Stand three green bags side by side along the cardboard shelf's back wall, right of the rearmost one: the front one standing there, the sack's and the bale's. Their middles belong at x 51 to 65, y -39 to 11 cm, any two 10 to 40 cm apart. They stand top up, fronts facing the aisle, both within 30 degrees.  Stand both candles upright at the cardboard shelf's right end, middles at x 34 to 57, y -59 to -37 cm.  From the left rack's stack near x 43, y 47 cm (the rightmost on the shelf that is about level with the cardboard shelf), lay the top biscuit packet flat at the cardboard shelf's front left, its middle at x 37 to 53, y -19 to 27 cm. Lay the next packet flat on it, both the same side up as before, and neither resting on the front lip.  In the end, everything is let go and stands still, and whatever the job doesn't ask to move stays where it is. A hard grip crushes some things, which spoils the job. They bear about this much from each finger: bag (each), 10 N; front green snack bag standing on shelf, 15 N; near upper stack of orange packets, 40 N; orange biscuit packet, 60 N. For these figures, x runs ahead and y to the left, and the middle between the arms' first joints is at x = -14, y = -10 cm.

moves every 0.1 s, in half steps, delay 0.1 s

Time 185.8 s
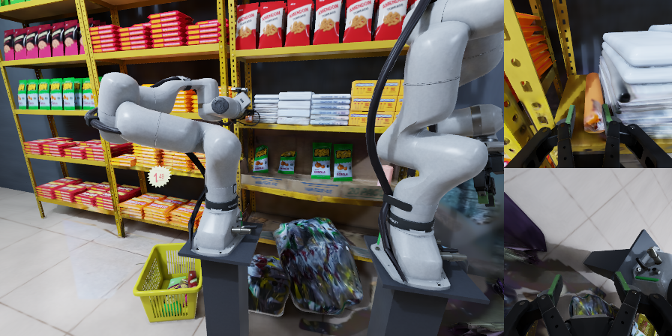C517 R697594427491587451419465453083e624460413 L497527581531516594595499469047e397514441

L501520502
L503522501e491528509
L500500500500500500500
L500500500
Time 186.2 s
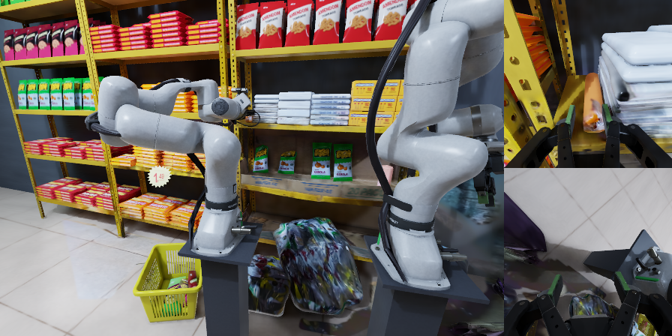C517 R697594427491587451419465453083e624460413 L497527580531515594595499469047e397516441

hold
hold
hold
Le505482497
L502502499495500485500
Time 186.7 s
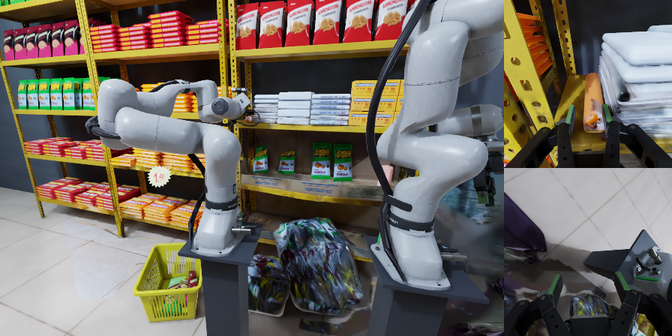C517 R697594427491587451419465453083e624460413 L497527580531515594595499469047e396520442

L500502500490500471500e488544508
L502504499489502465500e481570512
L504510503489502465500
L505510502489500470500
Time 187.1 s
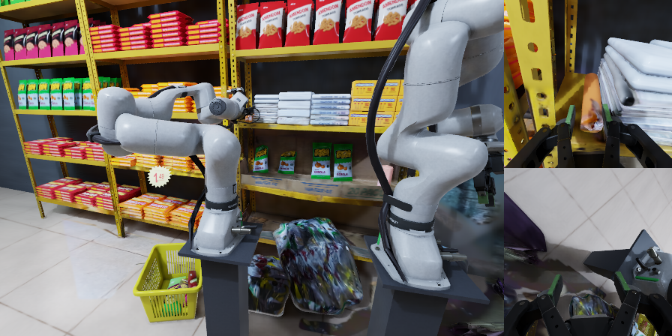C517 R697594427491587451419465453083e624460413 L497528580534515593592474470047e394526443

L505506502491500473500
L504508500495500485500
L503508501e501490502
L503506501e504474498
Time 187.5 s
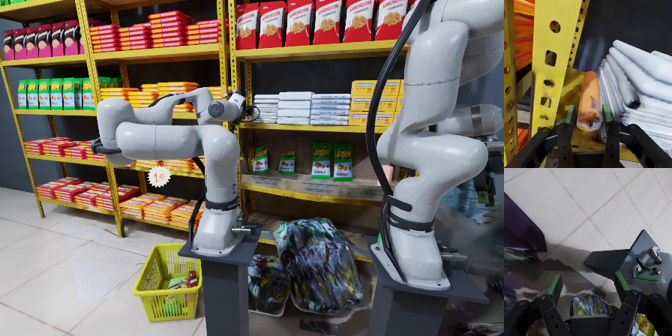C517 R697594427491587451419465453083e624460413 L497529581536514592588462472047e393532444

L503506501
L502506499
L502508499
L502506499
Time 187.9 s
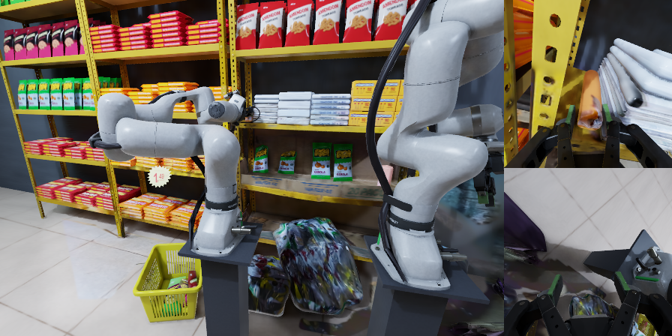C517 R697594427491587451419465453083e624460413 L497530581536514592588462472047e394529444

L502508499
L502508499e500494500
L502508499e500494500
L502508499
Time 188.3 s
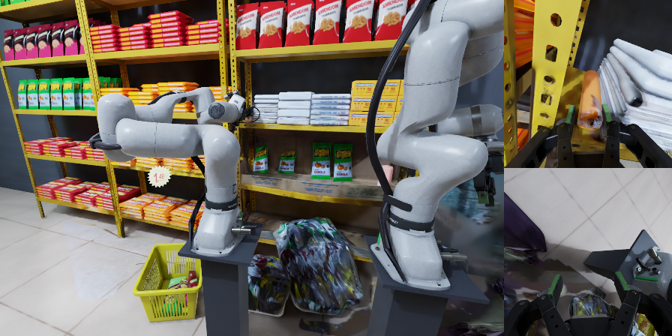C517 R697594427491587451419465453083e624460413 L497530581536514592588462472047e394529444

L502508499
L502508499
L502508499
L502508499
L502508499
L504508498500500500480
L505506497500500500480
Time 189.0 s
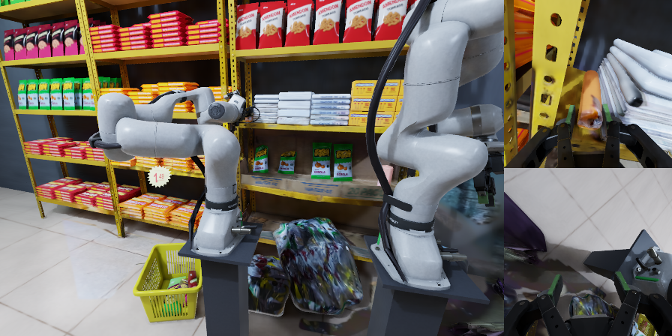C517 R697594427491587451419465453083e624460413 L497530581536514592588462472046e394529444

L504508500498500501483
L501508502498500501488
L501508502498500501488
L501508502498500501488
L501508502
L501508502
L501508502
L501508502
L501508502
L501508502
L498506496
L496504493
L491502478
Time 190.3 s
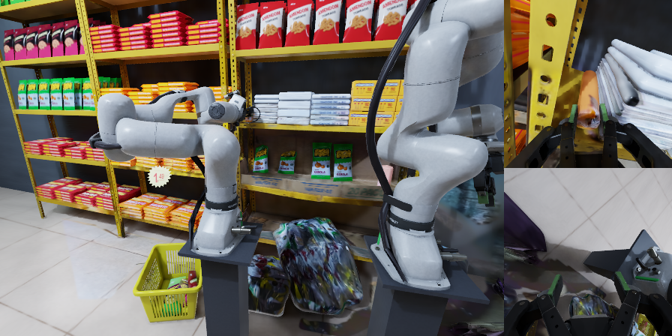C517 R697594427491587451419465453083e624460413 L498530580536513592588462471039e394529443

L485502465
L481502458
L481502458
L488502462e513486445
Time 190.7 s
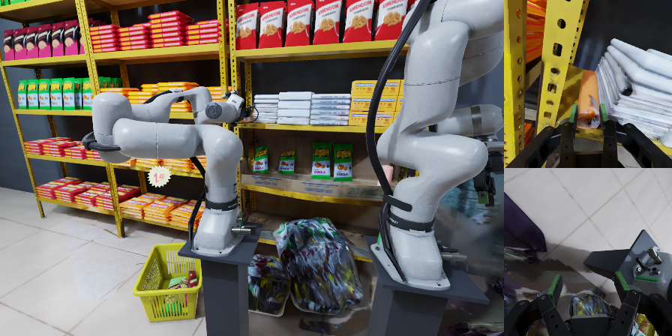C517 R697594427491587451419465453083e624460413 L495530573536514592588462471039e395528434

L490502467e512484452
L491502473
L495502485
L496500488
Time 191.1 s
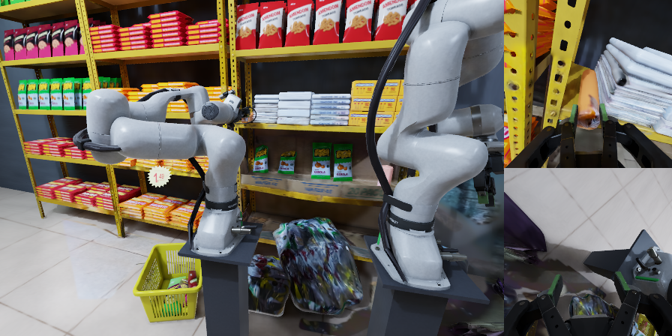C517 R697594427491587451419465453083e624460413 L493530568536514592588462471038e397526426

L496500488
L495500485
L493500481
L494500483
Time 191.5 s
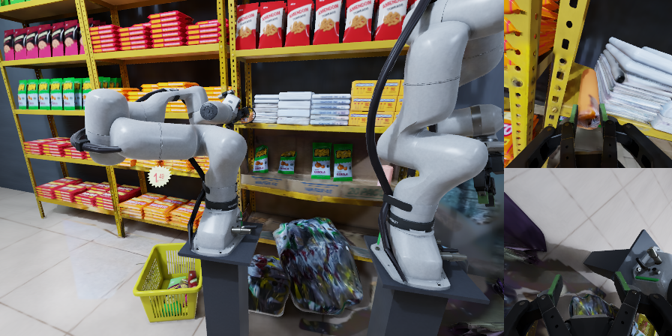C517 R697594427491587451419465453083e624460413 L492530565536514592588462471038e398526422

L496500487
L498498492
Le504490496
Le502490499
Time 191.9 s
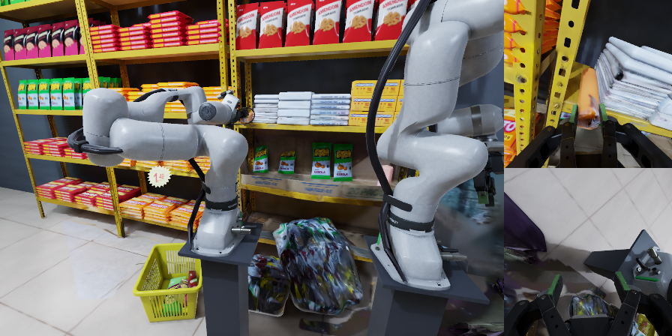C517 R697594427491587451419465453083e624460413 L491530563536514592588462472038e399526419

hold
hold
hold
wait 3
L498498501500500500514
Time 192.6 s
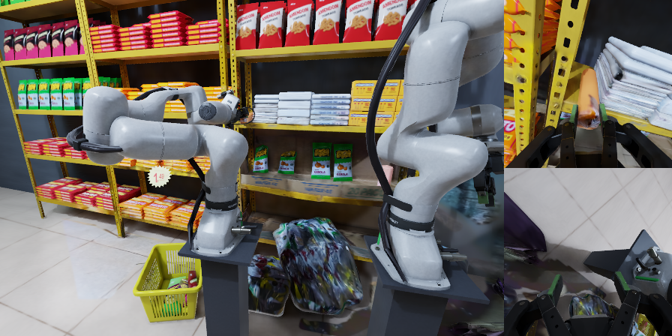C517 R697594427491587451419465453083e624460413 L491530563536514592588462471038e399525419

L498498501500500500507
L500498500500500500524
L500500500500500500515
L502502499491496513514
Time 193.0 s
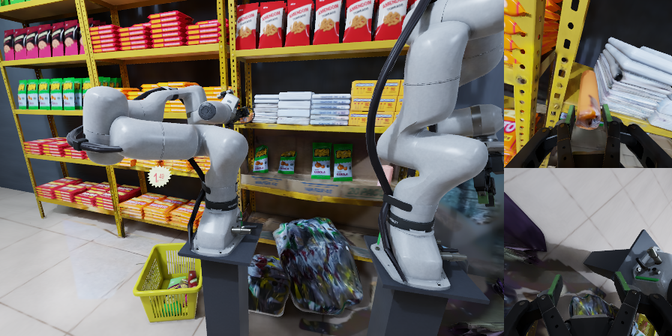C517 R697594427491587451419465453083e624460413 L491530563536514592588462471057e401520418

L500506500484492526505
L504506498478488533500
L501502497479488530500e596354473
L496502497479488530500e606376470
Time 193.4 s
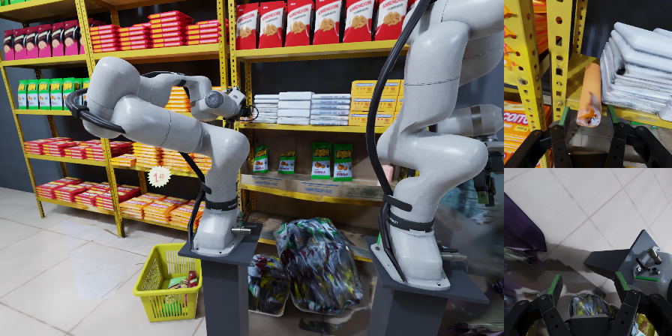C517 R697594427491587451419465453083e624460413 L492531563525532591596478481062e412500416

L496502497479490530500
L501502497478494529500
L502502499477496525500
L502504504471502519500
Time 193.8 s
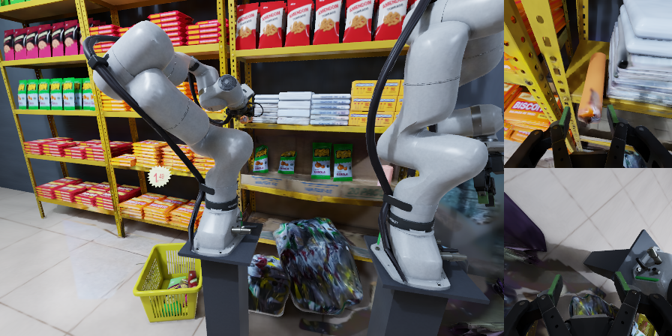C517 R697594427491587451419465453083e624460413 L492532563513548587599495488062e428483412

L504506504470508515500
L505506506466514512500
L506506508465516511500
L506504508464516509500
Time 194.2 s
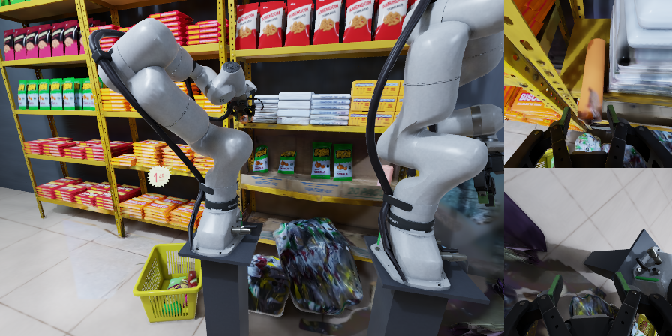C517 R697594427491587451419465453083e624460413 L492534564511567573598503482062e429481416

L504504509466516508500
L505506506464516509495
L506506508464516509495
L505502506476510505487
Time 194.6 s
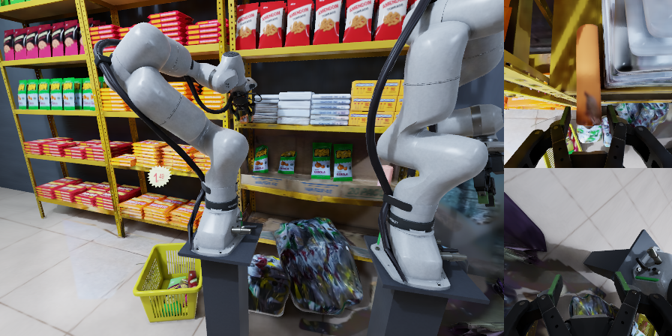C517 R697594427491587451419465453083e624460413 L493536565513584553595504471059e423481428

L504498504490504503491
L499502498498502501484
L498502496498502501491
L499500498499502498483
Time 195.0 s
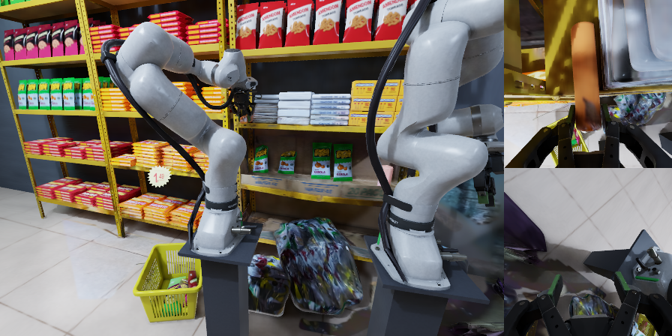C517 R697594427491587451419465453083e624460413 L494536566513588546594504467039e423479434

L499500498499500498490
L497494490500500500488
L494490483500500500488
L485488456
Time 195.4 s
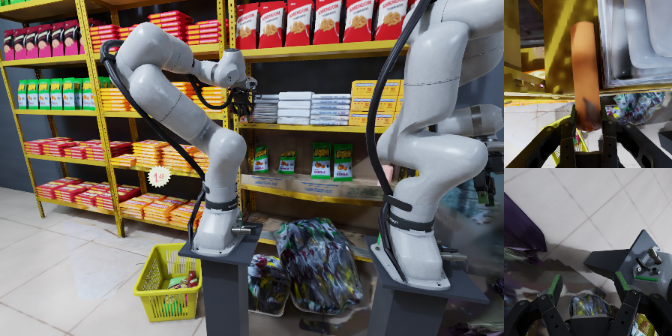C517 R697594427491587451419465453083e624460413 L493535565513588546594503467038e422481432

L476490438
L480494441
L480496447
L485496447
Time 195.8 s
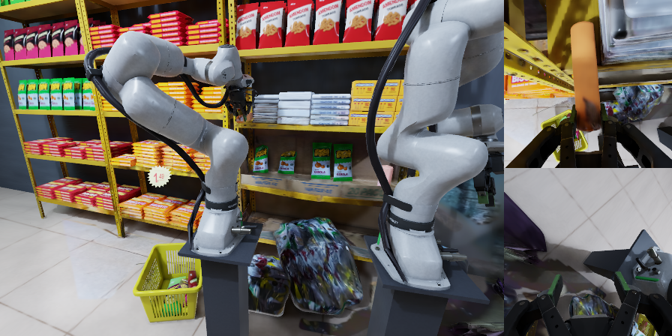C517 R697594427491587451419465453083e624460413 L489534554513588546595503467038e418488422

L483494444
L486496467
L490498476
L496496478
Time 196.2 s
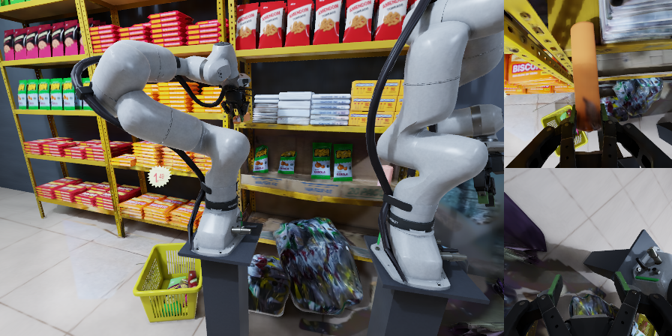C517 R697594427491587451419465453083e624460413 L486534545513588546595503468038e415496414

L493494472
L490496476
L494498483
L497496486
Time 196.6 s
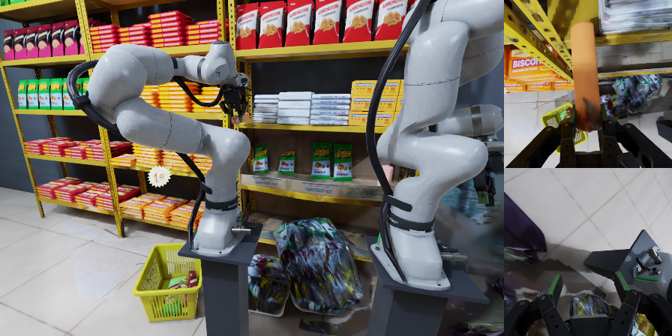C517 R697594427491587451419465453083e624460413 L484533540513588546595503467038e414501410

L496498487
L495498485
L495496485
L497496490
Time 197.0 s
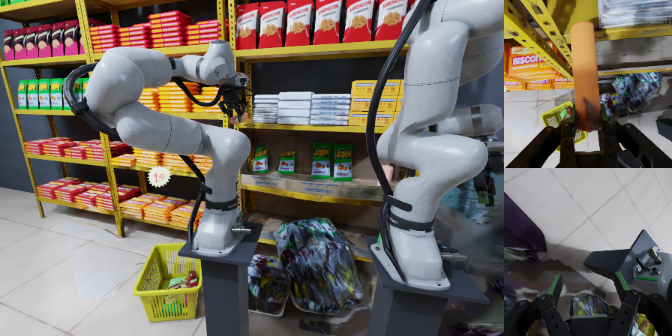C517 R697594427491587451419465453083e624460413 L483533537513588546595503467038e413503408

L498498496
hold
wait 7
L508498498500506504490e497496508
L524500495501518515490e491488527
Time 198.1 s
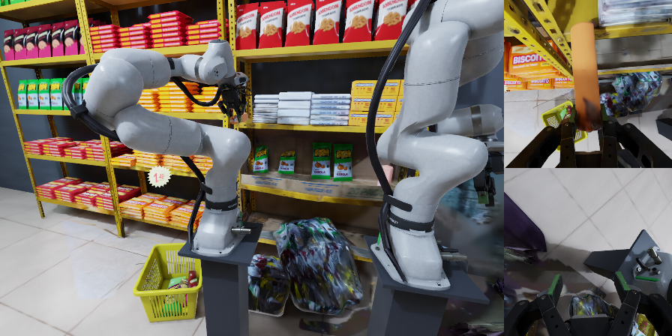C517 R697594427491587451419465453083e624460413 L483533536513588546594504465038e412504409

L547498486501532529490e482480554
L568494480503546541490e477470580
L580486472504558549490e477466598
L584480463508564556490e485462610
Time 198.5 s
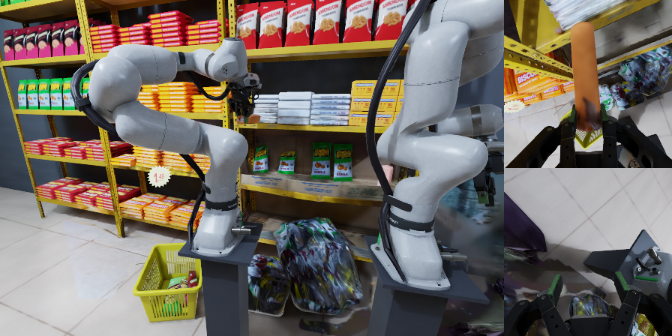C517 R697594427491587451419465453083e624460413 L494533532505589545576525441038e410500418

L585470456512568561490e494462614
L586460448518570563490e507460617
L585450442521568561490e517462615
L578444437523564556490e526464606
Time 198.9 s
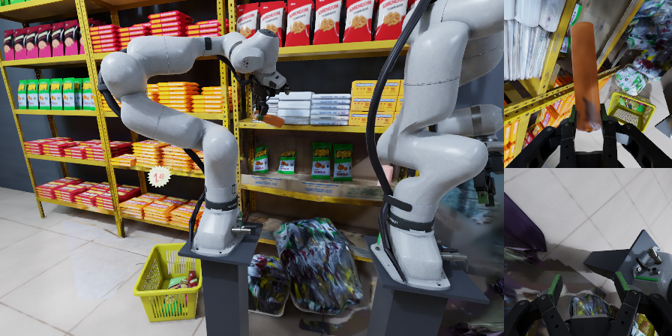C517 R697594427491587451419465453083e624460413 L513526522492583555517556419038e409493441

L569440437525556550490e533468593
L557442438526548543490e534474577
L546450444523540533490e533478562
L531460455518528522490e524486544
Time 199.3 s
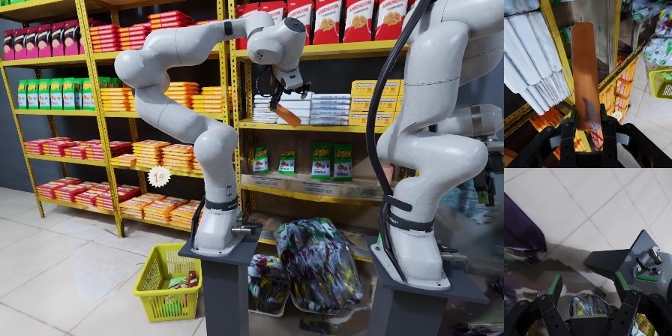C517 R697594427491587451419465453083e624460413 L529514506493567574459565437038e416486459

L515474477511516513490e514492524
L505488493505504506490e508494507
L501496502
L499496503
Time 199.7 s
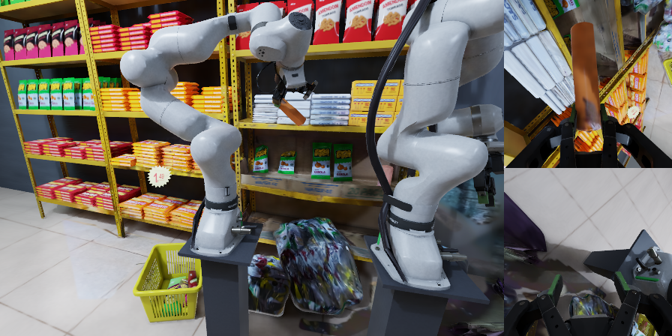C517 R697594427491587451419465453083e624460413 L531511503494563577451565442038e418485464

L501496502
hold
hold
hold
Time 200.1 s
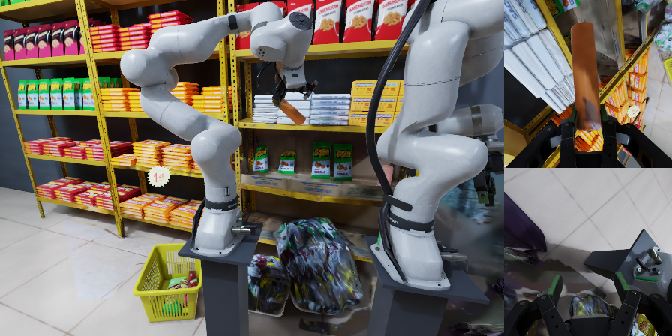C517 R697594427491587451419465453083e624460413 L531511503494563577451566443038e419484464

L528504497509512509490
L557510494517522516490
L573524495520524517490
L571526503517522516490
L548518507512516510490
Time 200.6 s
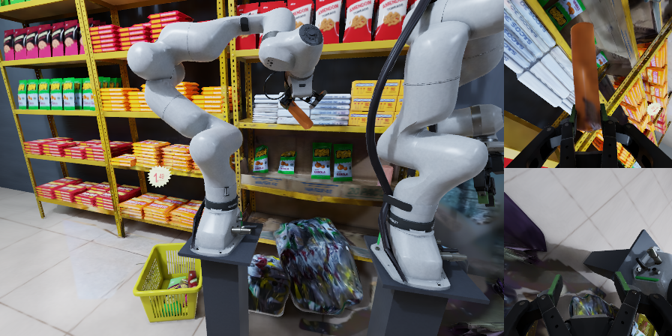C517 R697594427491587451419465453083e624460413 L542514502499553585436565458038e425479464

L546520508511514508490
L555526506514518511490
L560530508514518511490
L556532510514516511490
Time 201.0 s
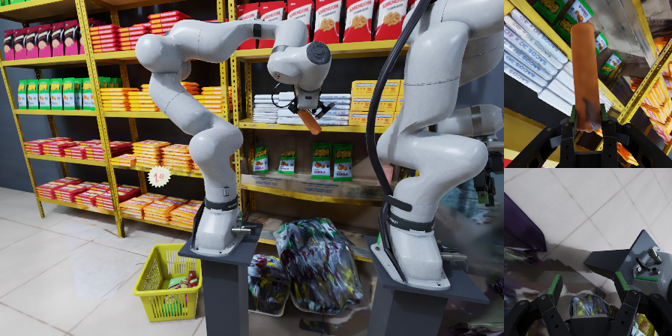C517 R697594427491587451419465453083e624460413 L553519504506545589427563473038e432474464

L557530512512516510490
L562536512512516512490
L560536513514516511490
L560536513513518509490
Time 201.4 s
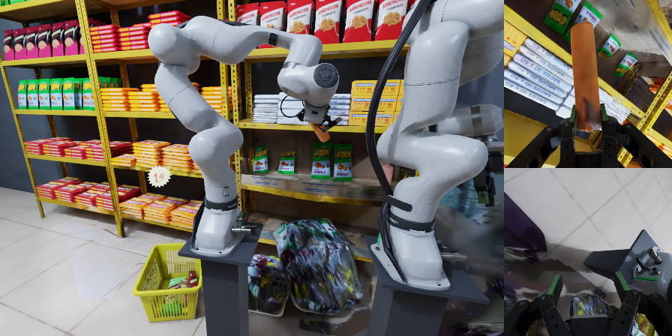C517 R697594427491587451419465453083e624460413 L567526506514535593418557491038e444468462

L560538513513518509490
L559538515513518509490
L561540514514518511490
L559540515512518510490
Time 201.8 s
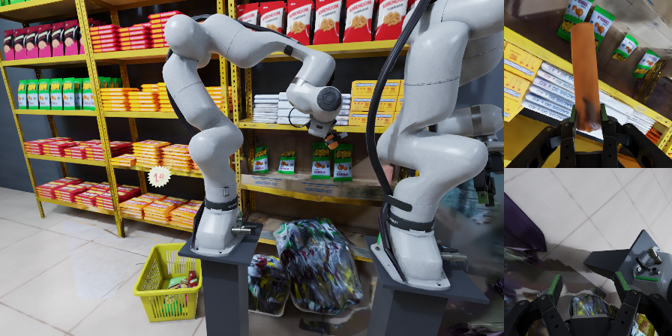C517 R697594427491587451419465453083e624460413 L578533508523528593414551506038e454464460

L532520511507508505490
L534522510507510505490
L546528513511516508490
L558546518513518509490
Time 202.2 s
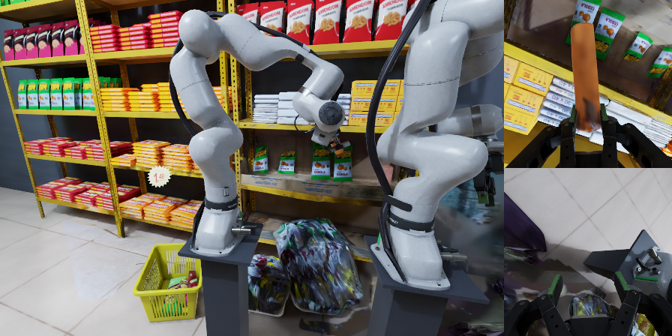C517 R697594427491587451419465453083e624460413 L589540511532522592412544520038e466462457

L536528514509508504490
L536522509507510505490
L544526512509516509490
L554546520512520512490
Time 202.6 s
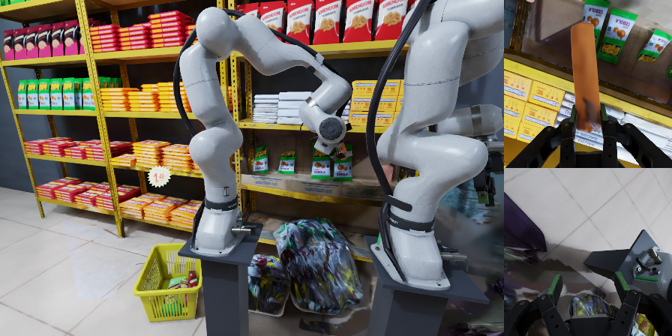C517 R697594427491587451419465453083e624460413 L597546513540517590412536532038e479461454

L556546519513518509490
L557540516512518510490
L554538520512518510490
L555540522512518510490
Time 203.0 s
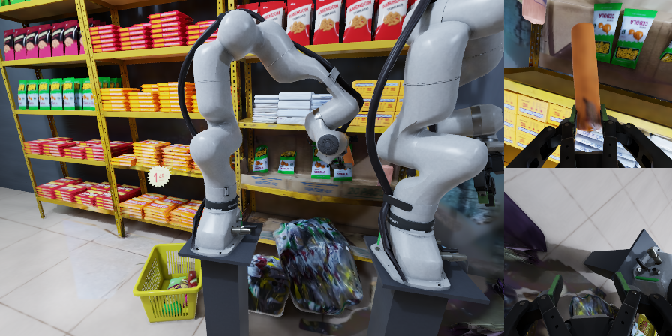C517 R697594427491587451419465453083e624460413 L608555516549512586415526545038e492463451

L554544520512520510490
L554542518510520511490
L551540522510518511490
L551540522510518511490
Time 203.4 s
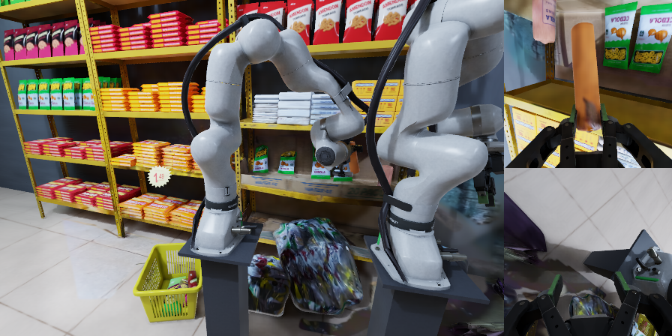C517 R697594427491587451419465453083e624460413 L619564520560510579420515559038e506467448

L554542518510518511490
L553542521510518511490
L554540523510518511490
L552542523510520511490
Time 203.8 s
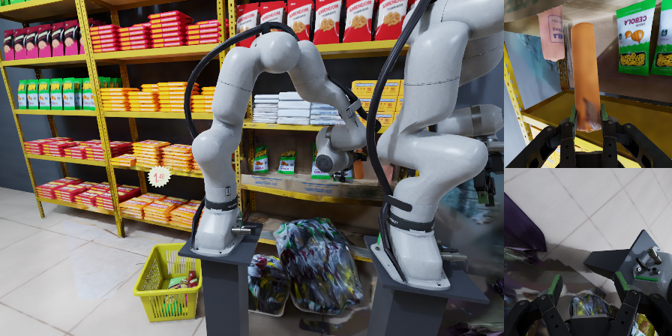C517 R697594427491587451419465453083e624460413 L630573523570509571428502570038e519474447

L546542531498512514490
L543542537487502515490
L532522529488498512490
L532524529488498512490
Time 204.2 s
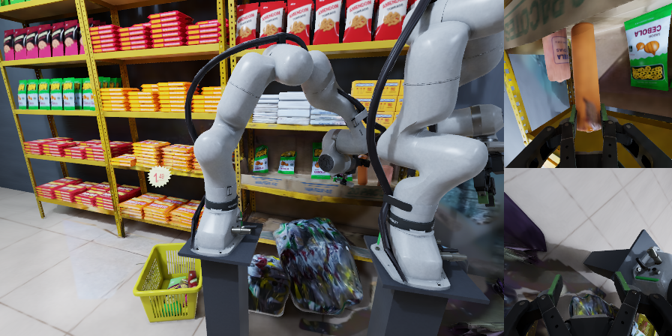C517 R697594427491587451419465453083e624460413 L641582530573519566434497575038e529482450

L534538532486500516490
L534528532488500512490
L531522531488500512490
L527522518487500513490
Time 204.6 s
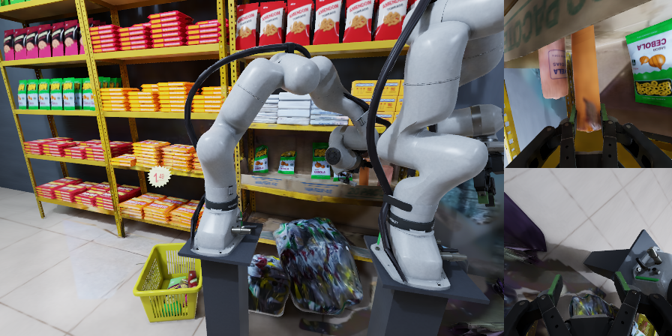C517 R697594427491587451419465453083e624460413 L646588535571530564434497575038e534487454

L530518525487500513490
L520512523494498510490
L513512513493498508490
L513508509493500508490
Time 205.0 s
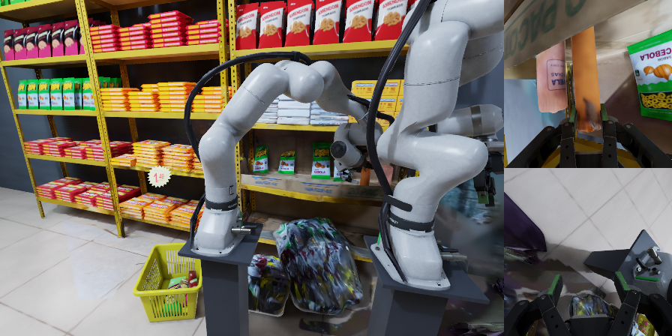C517 R697594427491587451419465453083e624460413 L651593539568541561434497575038e538493458

L512506514493500508490
L510506515495498507490
L510506506496500504490
L505506502e501506511
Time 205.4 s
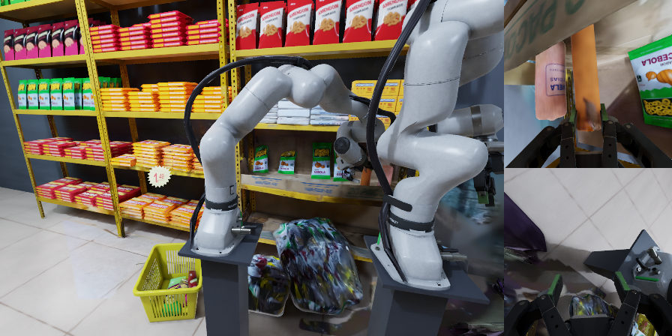C517 R697594427491587451419465453083e624460413 L653595541566547559434497575038e540496460

L498508505
L497510504
hold
hold
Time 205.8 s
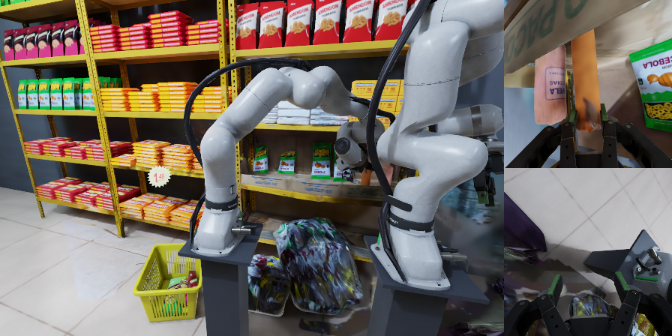C517 R697594427491587451419465453083e624460413 L653596541565547559434497575038e541497462

hold
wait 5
L499502498500500500514
hold
L499502498500500500512
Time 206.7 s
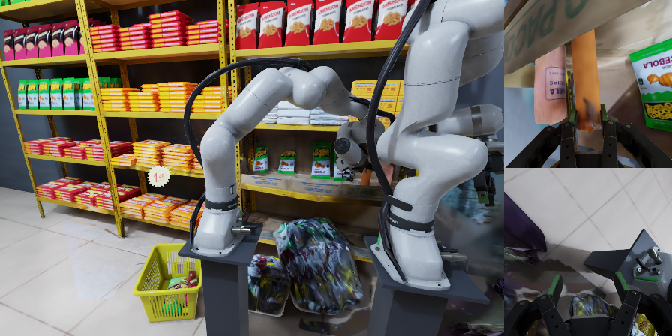C517 R697594427491587451419465453083e624460413 L653597541566548559434498575043e541497461

L500494504
L500494504501500502510
L500496500501500502512
L488490490500500500512
